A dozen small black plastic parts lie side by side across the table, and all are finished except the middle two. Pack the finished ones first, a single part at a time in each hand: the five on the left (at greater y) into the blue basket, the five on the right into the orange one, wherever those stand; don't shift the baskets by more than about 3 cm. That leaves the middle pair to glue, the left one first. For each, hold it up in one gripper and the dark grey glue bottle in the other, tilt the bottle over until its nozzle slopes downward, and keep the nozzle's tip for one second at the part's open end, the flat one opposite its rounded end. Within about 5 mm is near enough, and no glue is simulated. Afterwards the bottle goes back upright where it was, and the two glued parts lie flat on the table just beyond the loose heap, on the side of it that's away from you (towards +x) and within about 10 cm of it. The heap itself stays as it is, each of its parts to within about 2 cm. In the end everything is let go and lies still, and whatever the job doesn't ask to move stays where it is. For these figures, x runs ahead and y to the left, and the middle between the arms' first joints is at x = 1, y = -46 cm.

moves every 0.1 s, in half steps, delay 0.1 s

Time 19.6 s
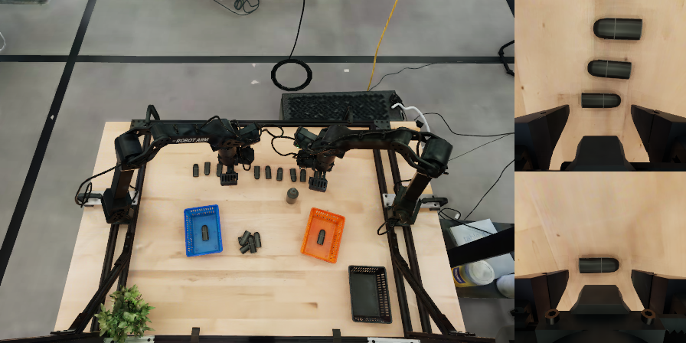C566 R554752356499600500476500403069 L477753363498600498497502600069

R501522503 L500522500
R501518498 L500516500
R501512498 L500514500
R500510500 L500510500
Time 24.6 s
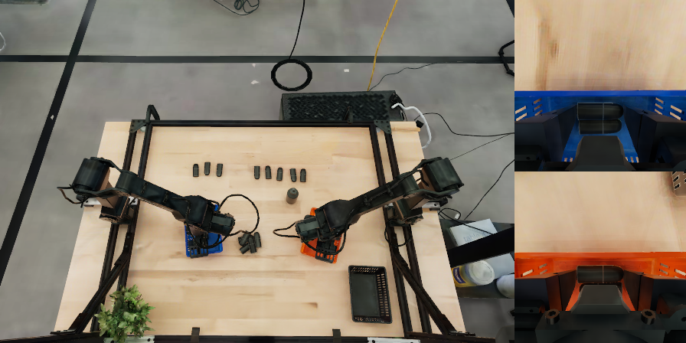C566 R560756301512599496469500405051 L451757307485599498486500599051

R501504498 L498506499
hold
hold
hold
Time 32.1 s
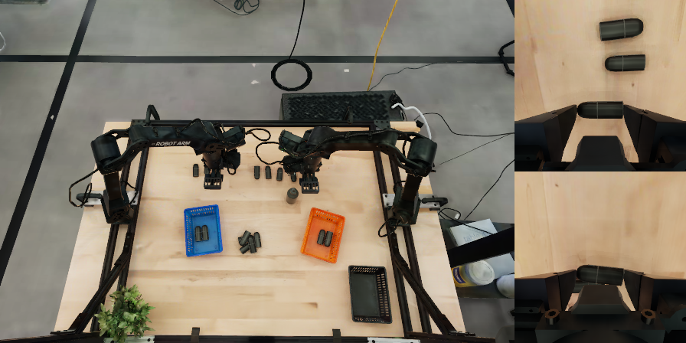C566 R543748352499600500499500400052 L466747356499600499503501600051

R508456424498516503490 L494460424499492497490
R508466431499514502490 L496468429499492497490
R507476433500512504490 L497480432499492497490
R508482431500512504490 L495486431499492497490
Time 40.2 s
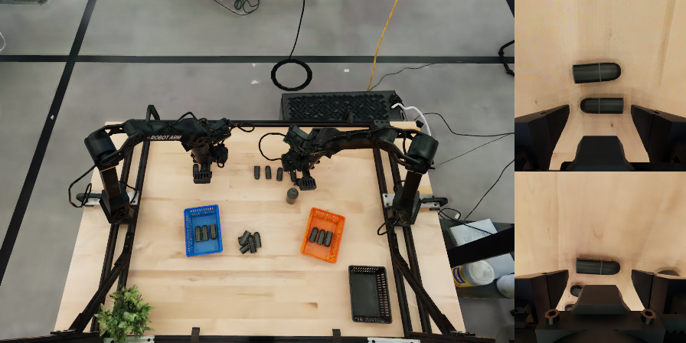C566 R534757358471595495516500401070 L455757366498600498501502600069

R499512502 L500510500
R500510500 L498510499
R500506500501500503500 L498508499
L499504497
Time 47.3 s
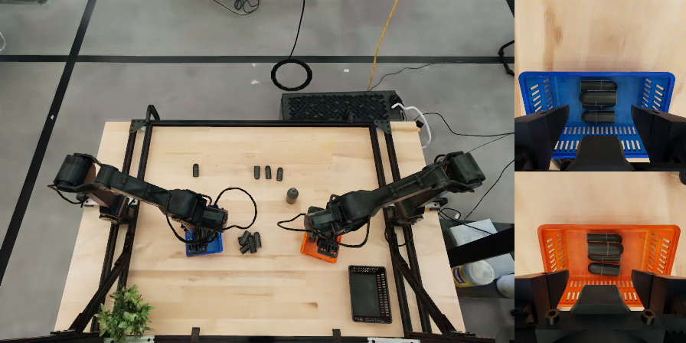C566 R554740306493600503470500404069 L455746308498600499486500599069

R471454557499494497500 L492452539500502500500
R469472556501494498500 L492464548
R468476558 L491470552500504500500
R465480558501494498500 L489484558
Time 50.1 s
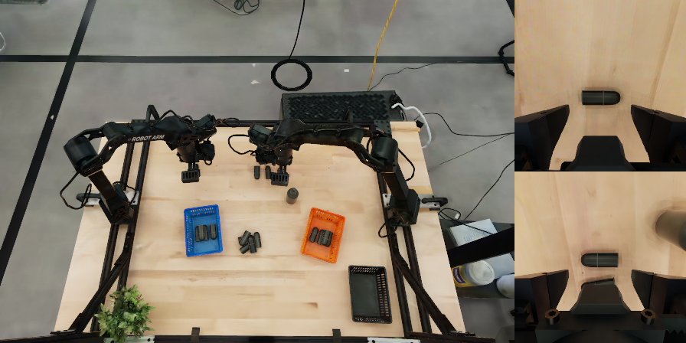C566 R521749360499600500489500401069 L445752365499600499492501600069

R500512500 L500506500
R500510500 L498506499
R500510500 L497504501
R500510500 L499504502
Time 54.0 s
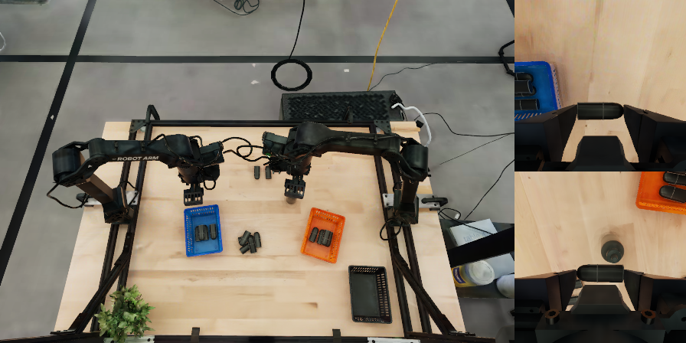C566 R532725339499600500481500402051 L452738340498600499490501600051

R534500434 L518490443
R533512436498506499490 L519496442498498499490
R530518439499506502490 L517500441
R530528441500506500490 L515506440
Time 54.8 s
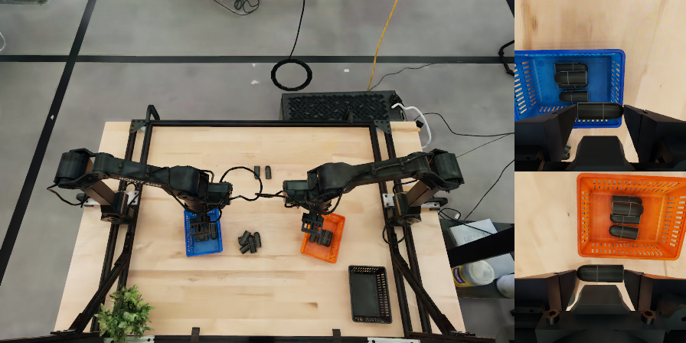C566 R544732315499600500473500404051 L458739318498600499488501599051

R524550449497506501490 L516538451
R521542459 L511536460
R514542471 L506532476
R509542480500502500490 L504532489
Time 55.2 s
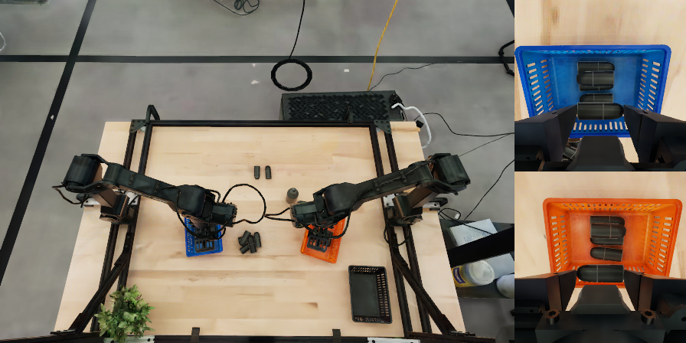C566 R549741306499600500470500405051 L461746309498600499487501599051

R507542483 L503530495
R505524491 L502516497
R502520497 L501514498
R500522500 L502514501
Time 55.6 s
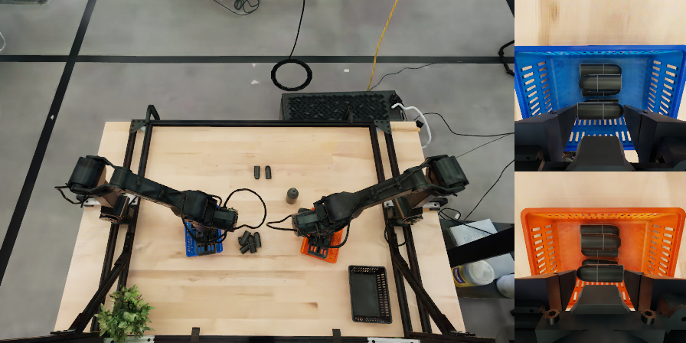C566 R551747304499600500469500405051 L461751308498600499487501599051

R501522498 L500516500
R500518500 L500512500
R500514500 L502508501
R500514500 L501506498
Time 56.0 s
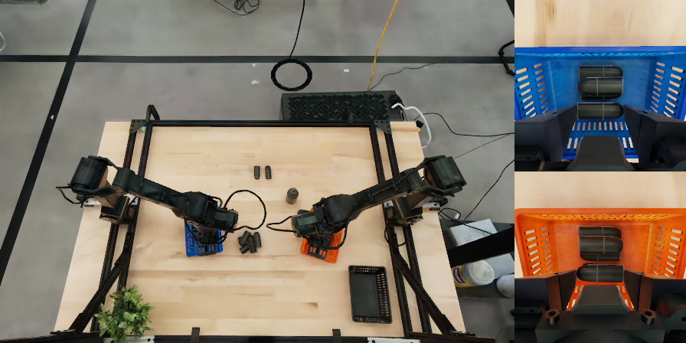C566 R551751304499600500469500405051 L461753308498600499487501599051

R501510498 L501506498
R501510498 L500508500
R502512501 L500508500
R500510500 L500506500
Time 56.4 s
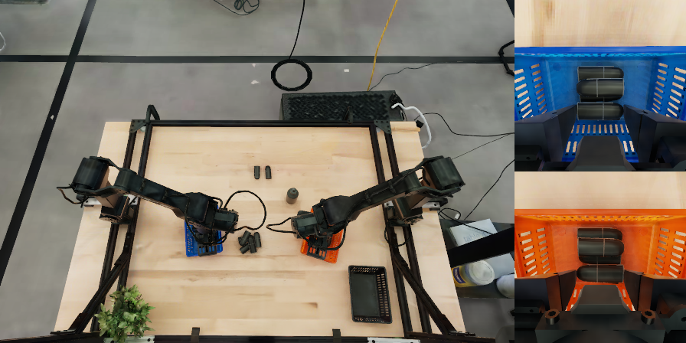C566 R551753304499600500469500405051 L461755308498600499487501599051

R500504500
R501502498
hold
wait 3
R500500500500500500520 L502500501500500500514
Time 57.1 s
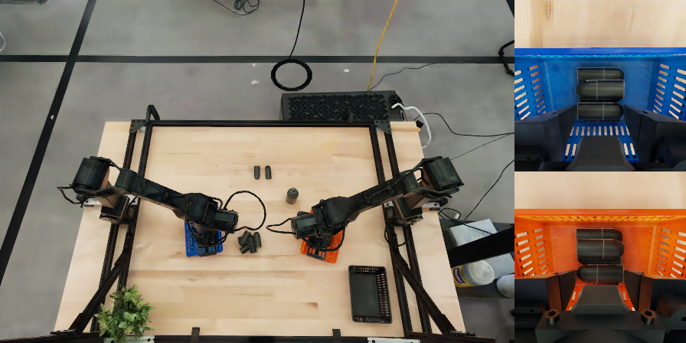C566 R551754304499600500470500405051 L461755308498600499487501599051

R500500500500500500520 L502498501500498500514
R502500501500500500517 L502498501501498498512
hold
hold
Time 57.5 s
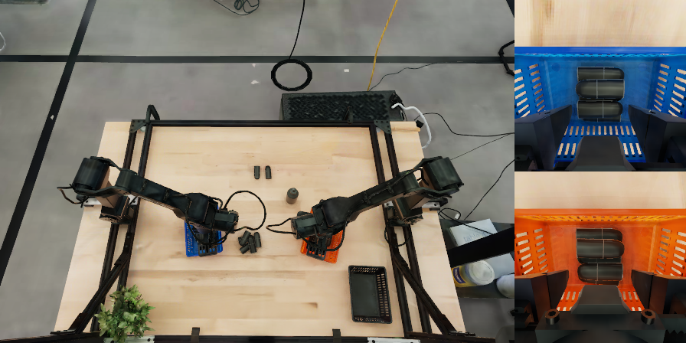C566 R551754304499600500469500405069 L461755308498600499487501599063

hold
hold
R500476500 L500472500
R500450500 L499442502
R498440503502500505500 L511426513500516500500
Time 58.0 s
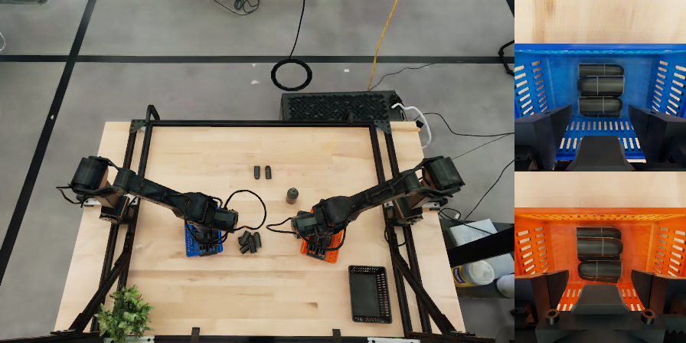C566 R550752304499600500469500405069 L462752308499600499487501599063

R498444508502500508500 L516428525500530500500
R492456514505500516500 L523440533501540498500
R492464518509500521500 L524452534501540498500
R491474520509502521500 L529464539500542500500
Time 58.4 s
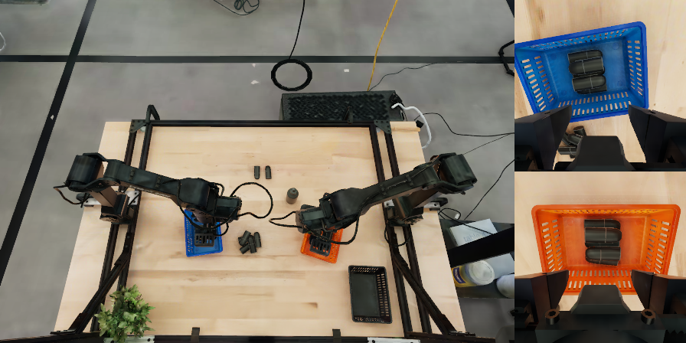C566 R550742305491600502469500405069 L465739313499600499506501600063

R490480522507502520500 L531472543502542501500
R490486526508500518500 L533484548502542501500
R487488527508500518500 L535492549503540499500
R487488527507500520500 L535500549503540499500
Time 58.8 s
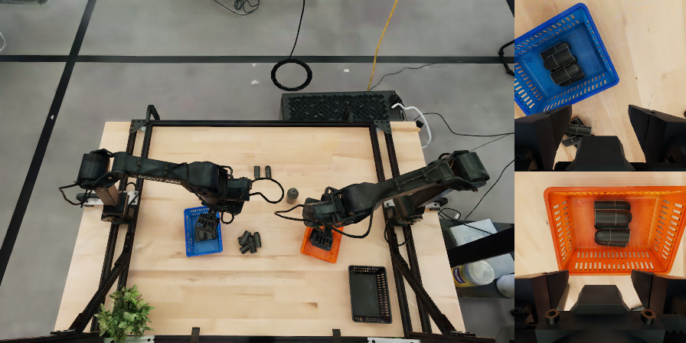C566 R548738310478597508469500405069 L471734321498600499535501594063

R489492528507500520500 L534506551502542501500
R489494528507500520500 L534512551502542501500
R489494528508500518500 L534514546500542500500
R489496528508502518500 L536516547501542498500
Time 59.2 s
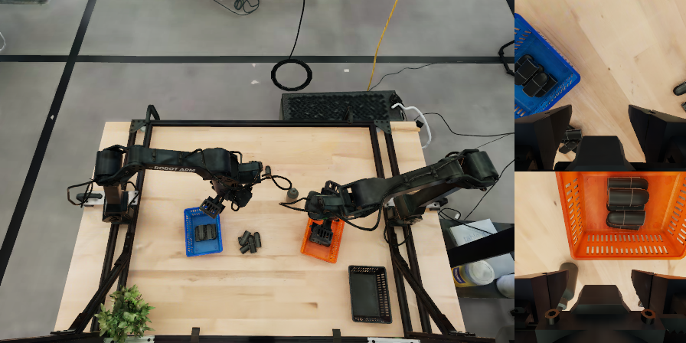C566 R545737315465593512469500405069 L477736331498600500560501580063

R488498530508502518500 L535518544503542499500
R488498530505500519500 L536520547503542499500
R489498528505500519500 L534518546502542501500
R487498527507500520500 L533520548502542501500
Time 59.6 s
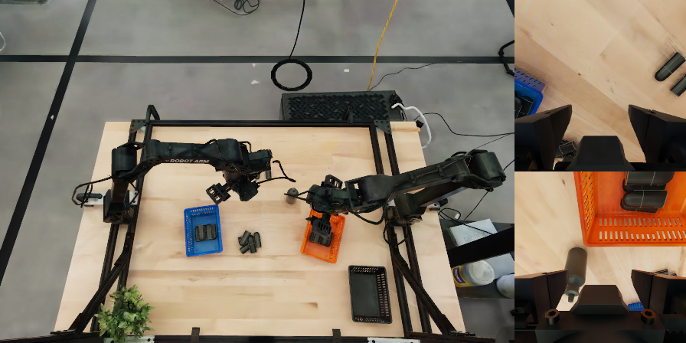C566 R542736321453587516468500405069 L484740340498600500580501560063

R487498527507500520500 L533518548502542501500
R488496530508500518500 L535518544502542501500
R488496530508502518500 L536518547503542499500
R489498528507502520500 L534518546503542499500
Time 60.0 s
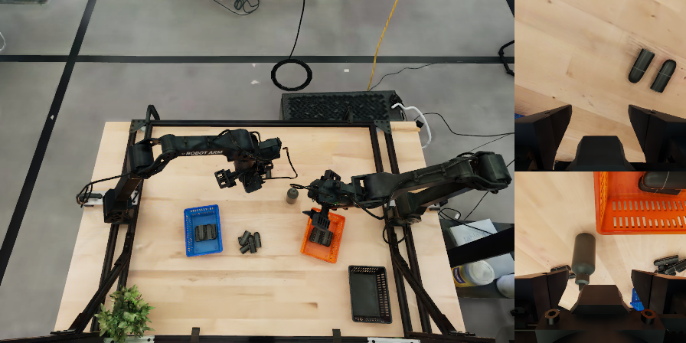C566 R540736327442579520468500405069 L491744349498600501594502534063

R490498526506500517500 L531516543500538500500
R493500517505500512500 L519512527500524500500
R495504513502500508500 L515512522500518500500
R493504512502500508500 L513514518499518502500
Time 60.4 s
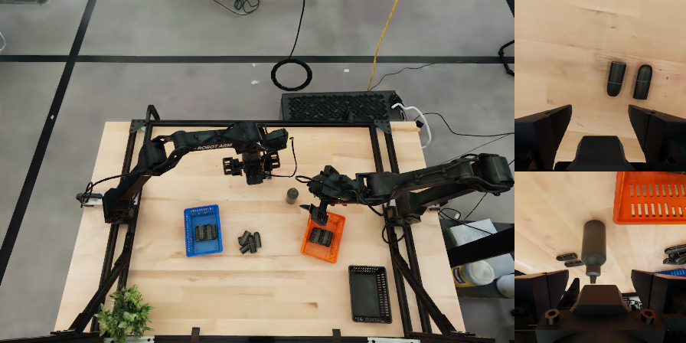C566 R538736331434571523468500405069 L495747357498600501599502513063

R492504514503500506500 L514514519500518500500
R494504510503500506500 L512512516502514501500
R496504507 L510510510500512500500
R497504505503500504500 L507506508500510500500
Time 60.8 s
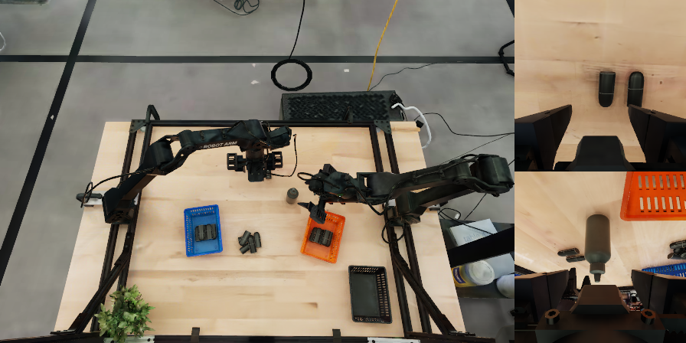C566 R536737333430567524468500405069 L498750360498600501600502502063

R497506505 L503506504
R497510505 L503510504
R496510503 L500512500
R495508502501500503500 L500512500500502500500
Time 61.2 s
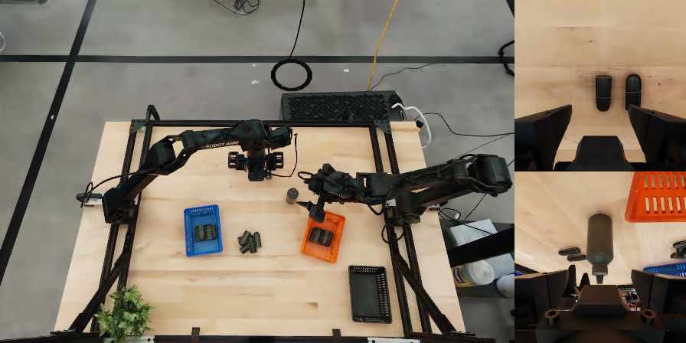C566 R535738334429566524468500405069 L498751361498600501600502498063

R496510503 L500510500
R499506502 L500504500
R500502500
hold
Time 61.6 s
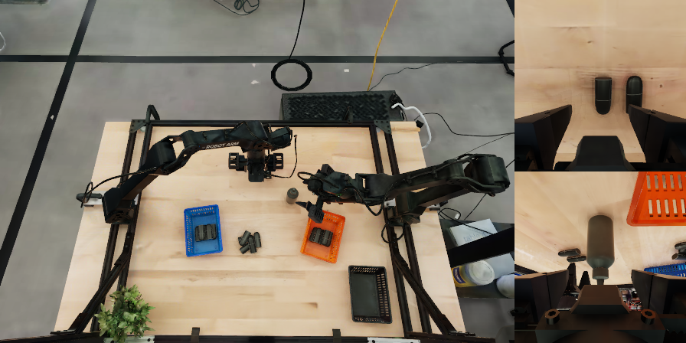C566 R535739335428565525468500405069 L498753361498600501600502498063

hold
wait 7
L500500500500502500470
L501502498500502500470
L503500499500500500481
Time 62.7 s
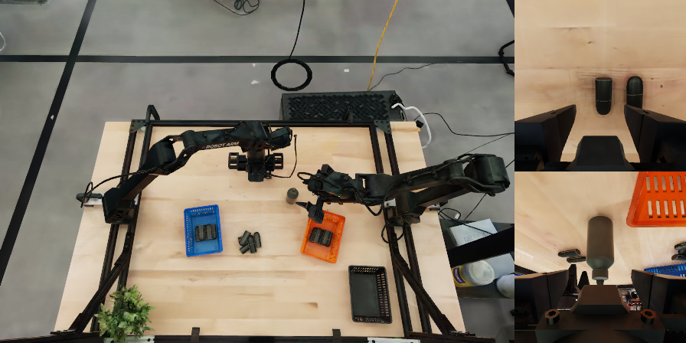C566 R535739334428565525468500405069 L498753361498600501600502497045

L501500498
hold
hold
hold
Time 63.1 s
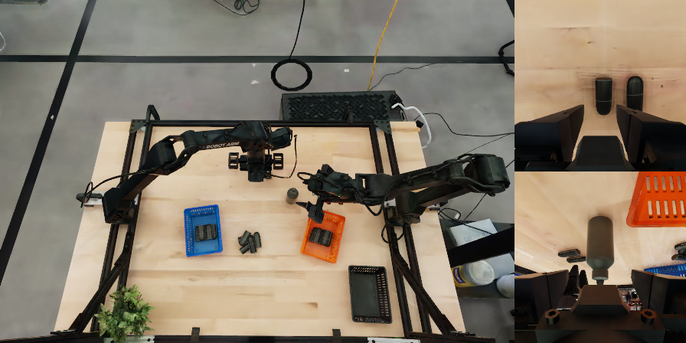C566 R535739334428565524468500405069 L498753361498600501600502497034

R488518505 L502508501
R478530506 L501516503
R480534507 L500518500
R486524504 L502514501
R488518505 L500512500
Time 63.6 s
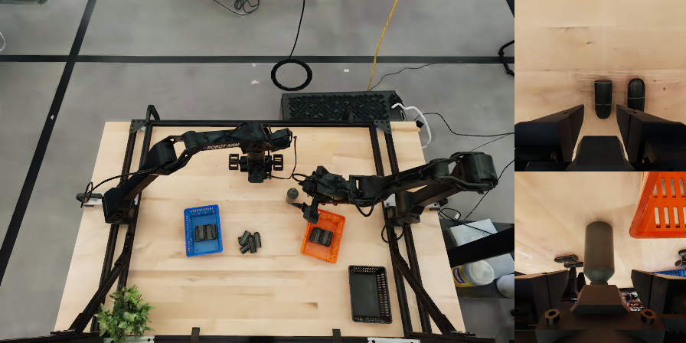C566 R532744335428565524468500405069 L498755361498600501600502497034

R488516505 L500512500
R486512504 L500512500
R490510501 L501508498
R492508502 L502506501
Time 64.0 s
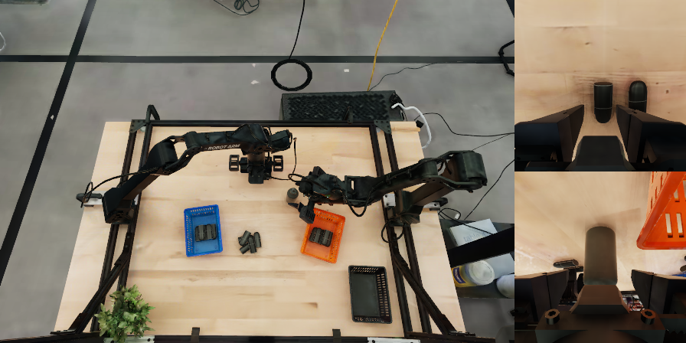C566 R530748336428565525468500405069 L499757361498600501600502497034

R492506502 L500508500
R492506502 L502506501
R494506503 L500506500
R495506502 L500504500
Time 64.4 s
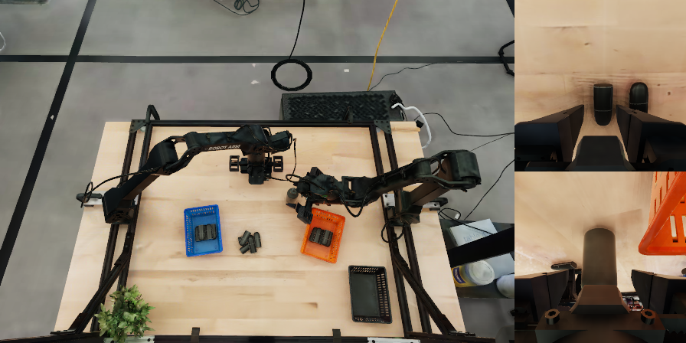C566 R528749337428565524468500405069 L499758361498600501600502497034

R496504500
R500502500
hold
hold
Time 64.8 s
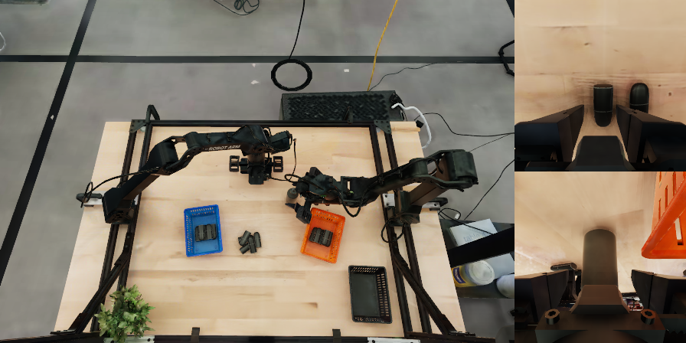C566 R528750337428565524468500405069 L499759361498600501600502497034

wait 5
R498500499500500500460 L500500500500500500466
R498500499500500500460 L501500498500500500466
R500500500500500500460 L500502500500500500478
R500500500500500500462 L500502500500500500481
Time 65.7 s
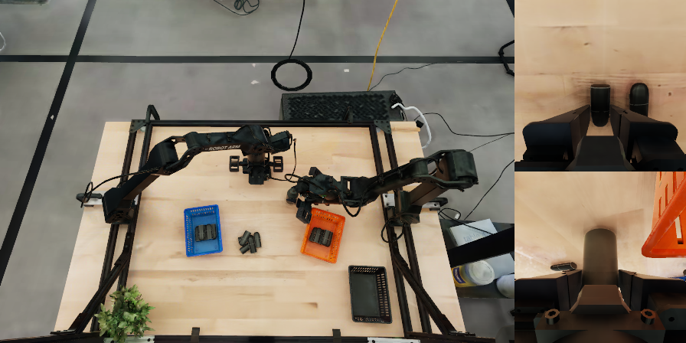C566 R528750337428565524468500405038 L499759361498600501600502497020

R500500500500500500463 L500500500500500500481
R500500500500500500463 L500500500500500500481
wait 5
R501480503 L505476496503502495490
R502462505 L506454494506504490490
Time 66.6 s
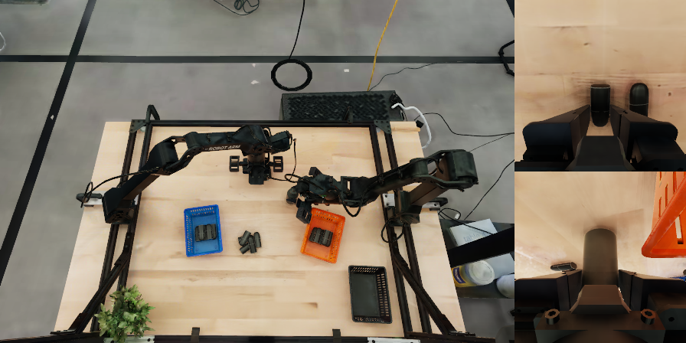C566 R528749337428565524468500405038 L499759361498600501600502497020

R502454517511490501490 L513452489512504479490
R503456527524478502490 L517464486519506470490
R503468527529476502490 L520476484521506466490
R503480520527476501490 L520478484520506468490
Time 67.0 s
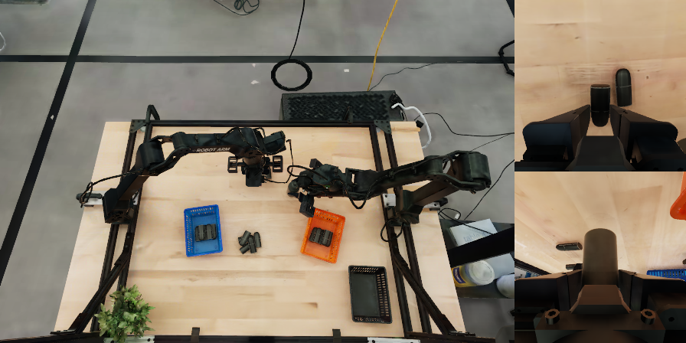C566 R528741341425562523477509403038 L501751359514598510599486493020

R504486518527476501490 L520480484517506470490
R503484523531476501490 L519484486517504473490
R502482522533474502490 L516488488514504478490
R503484523533474502490 L512488491511502483490
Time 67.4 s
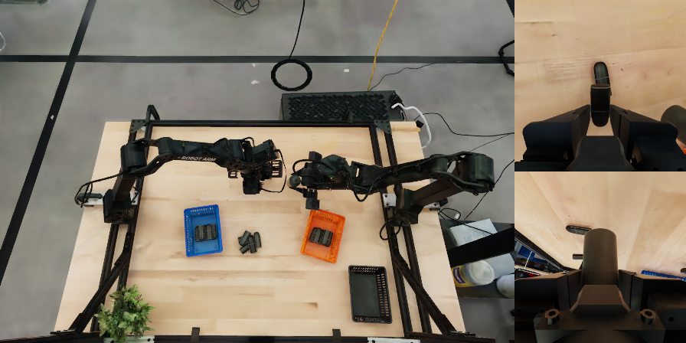C566 R528738345421557521494527404038 L505749356534592521594469486020

R501482523533476502490 L509492491508502486490
R501484523535478503490 L509490491509502484490
R497482521535478503490 L509492491510502485490
R496484520535476503490 L510492494510502487490
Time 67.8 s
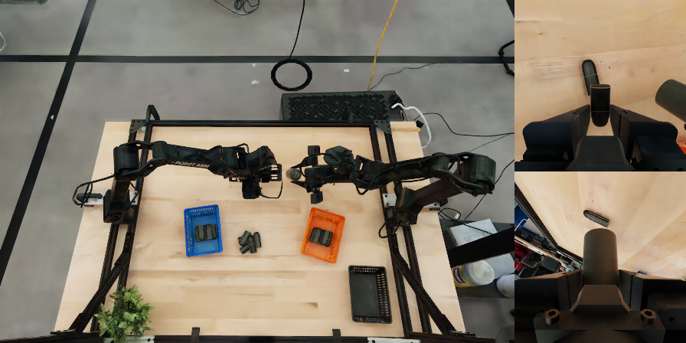C566 R528735350416550519509548413038 L507747354543586526590460483020

R490482517535476503490 L511490492510502485490
R489482517537480504490 L509490491510502487490
R486482513537480504490 L506494497507502492490
R487486511537480504490 L503496499
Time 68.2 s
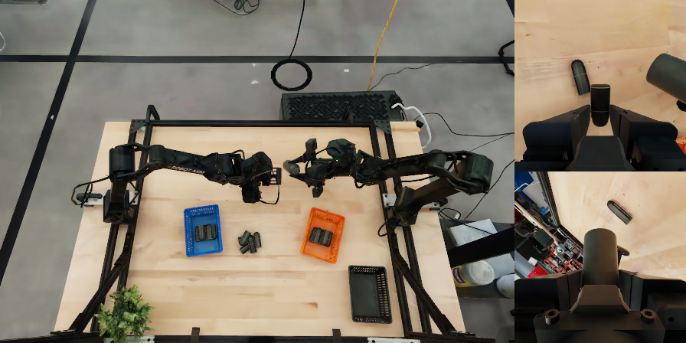C566 R526731354411544516520567429038 L509746352551581530586454478020

R487488511536482506490
R486490508537482507490 L503496499502500497490
R487490507538484505490 L507492495507500488490
R486494504538484505490 L513488489512502482490
